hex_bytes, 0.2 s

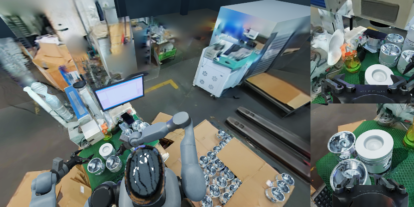R -336 1043 375, -64 77 -7, 12 19 97, 33. L -511 924 347, 26 60 76, 95 0 -32, 103. Camera 1177, -1 75 66, 100 2 0

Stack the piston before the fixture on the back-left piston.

80B7DF82682E80E810AB4800800800800800800000
